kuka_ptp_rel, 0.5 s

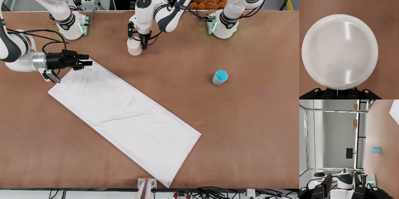R joints -8 0 6 -141 88 88 -54, 434 -257 343, -2 100 0, 4 0 -100, 45. L joints -78 20 5 -125 -6 146 21, 177 -15 76, -3 -4 -100, -100 -2 3, 17. Camera 860 29 1047, -32 -1 -95, 0 100 -1

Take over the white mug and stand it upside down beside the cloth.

R: PTP_REL {A1 -0.01, A2 -0.07, A3 0.00, A4 0.00, A5 -0.01, A6 0.00, A7 0.05}
R: GRIP(44.5)
L: PTP_REL {A1 -0.13, A2 2.38, A3 -0.03, A4 0.44, A5 -0.31, A6 1.52, A7 -0.16}
L: GRIP(0.1)
